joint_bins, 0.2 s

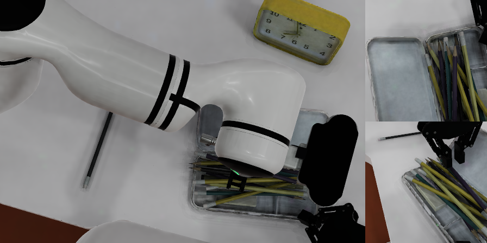R joints 22 72 -171 -80 -163 25 203, 249 -151 25, 29 69 -67, 92 -39 0, 0. L joints -84 -107 -28 -77 112 -69 0, 296 -34 70, 15 -5 -99, -99 4 -15, 14. Camera 109 9 752, 32 8 -94, 25 -97 0

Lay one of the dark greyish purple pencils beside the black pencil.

128 128 128 128 128 128 128 0 131 122 132 138 131 134 132 57
